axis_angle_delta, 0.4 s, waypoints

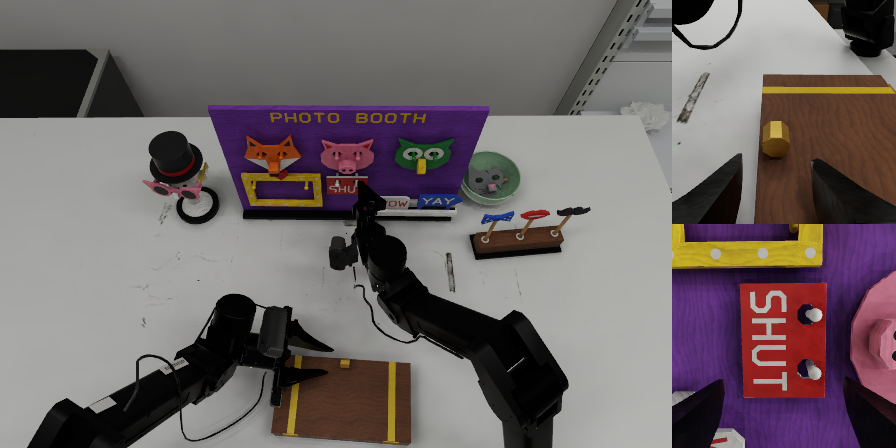R 504 -36 134, 98 20 -1, 1 0 100, 73. L 202 35 72, -7 -96 -29, -100 7 2, 38. Camera 5 0 908, 49 1 -87, 1 -100 -1

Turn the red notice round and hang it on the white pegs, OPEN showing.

right position: 2.1 0.3 -0.1; rotation: 0.15 0.64 0.76 0.7; gripper: 7.4
left gripper: 3.8
